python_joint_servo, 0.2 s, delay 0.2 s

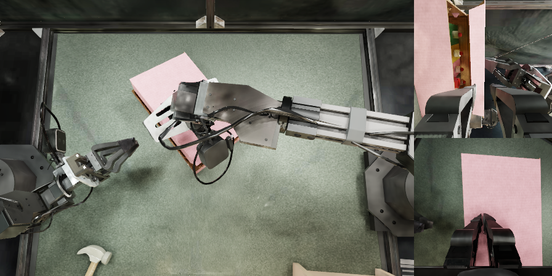R joints -13 27 -17 -11 59 -132, 161 77 143, 20 32 -92, 58 -80 -15, 0. L joints -18 7 75 125 83 98, 87 157 142, 62 -78 -6, 4 -4 100, 16. Camera -1 2 712, 18 1 -98, 1 -100 0
right.servo_j([-0.235, 0.472, -0.289, -0.186, 1.028, -2.299])
right.gripper.move(0.000)
left.servo_j([-0.315, 0.123, 1.305, 2.173, 1.453, 1.717])
left.gripper.move(0.016)

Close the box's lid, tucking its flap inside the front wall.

right.servo_j([-0.218, 0.493, -0.282, -0.186, 1.015, -2.289])
left.servo_j([-0.314, 0.124, 1.305, 2.173, 1.454, 1.717])
